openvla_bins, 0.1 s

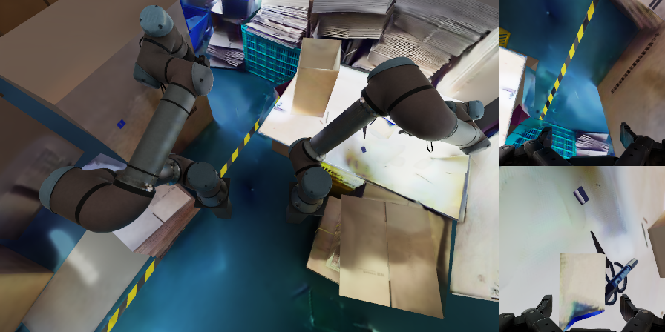R 758 -213 1103, -38 1 93, -62 -75 -25, 88. L -221 -386 855, 8 -4 100, -100 -5 8, 87. Camera 1019, -4 -42 -90

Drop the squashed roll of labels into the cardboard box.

128 128 128 128 128 128 255 128 128 128 128 128 128 254
